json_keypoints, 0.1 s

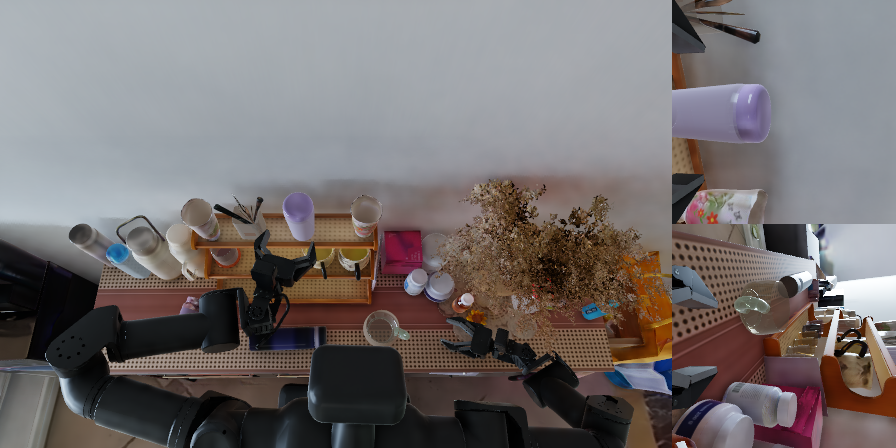R 272 -281 63, 32 91 -26, 94 -33 0, 56. L 426 153 396, 97 -22 -9, -22 -97 0, 103. Camera 63 24 1302, 40 3 -92, 5 -100 -1
{"right": {"points": [233.6, -389.8, 94.9, 236.6, -267.9, 63.3, 308.2, -293.4, 63.5]}, "left": {"points": [309.8, 180.0, 405.9, 412.6, 93.2, 395.4, 440.2, 213.5, 395.8]}}

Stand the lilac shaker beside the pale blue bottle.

{"right": {"points": [233.6, -389.9, 95.0, 237.1, -268.2, 63.4, 307.8, -293.4, 63.6]}, "left": {"points": [335.9, 174.4, 403.5, 438.5, 87.5, 393.2, 466.3, 207.4, 393.8]}}
